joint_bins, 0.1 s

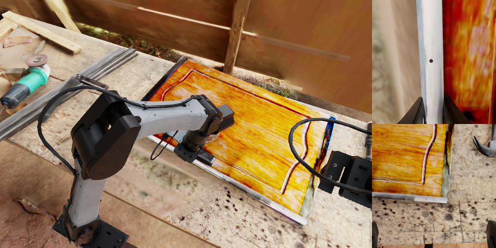R joints -13 78 98 -84 -7 -11, 277 -276 304, 45 2 -89, -1 -100 -2, 98. L joints -30 119 87 -68 -11 -115, 321 82 44, -2 25 -97, 99 -10 -5, 18. Camera 27 -60 691, 51 24 -82, 43 -90 0

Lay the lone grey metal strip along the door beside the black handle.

128 128 128 128 128 128 255 128 128 128 128 128 128 0
